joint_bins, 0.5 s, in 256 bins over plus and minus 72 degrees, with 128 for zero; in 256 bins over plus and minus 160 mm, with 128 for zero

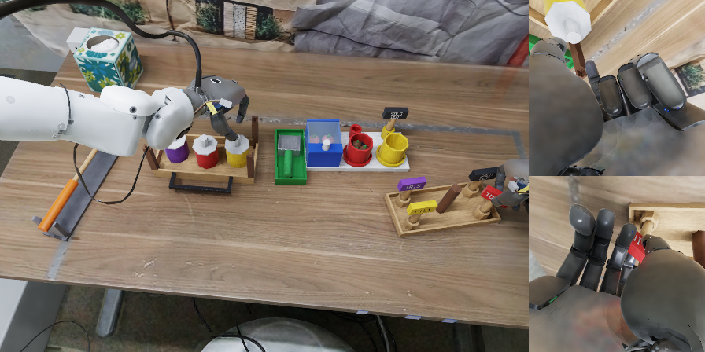R joints 40 -74 -128 -117 13 -48 2, 556 -373 81, 20 35 -91, 87 -48 0, 12, tips -75 152 230, -75 174 228, -92 134 186, -105 129 162, -108 128 139. L joints -45 48 137 -99 -17 19 18, 638 177 122, 9 5 -99, 99 -4 9, 31, tips -72 140 219, -71 183 220, -36 153 135, -15 153 131, 1 157 123. Camera 98 48 786, 54 7 -84, 12 -99 0

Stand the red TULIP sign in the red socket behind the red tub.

141 126 121 123 127 127 134 0 128 128 128 128 128 128 128 128 128 128 128 128 128 128 128 128 128 128 128 128 128 128 89 128 128 128 128 128 128 128 128 128 128 128 128 128 128 128
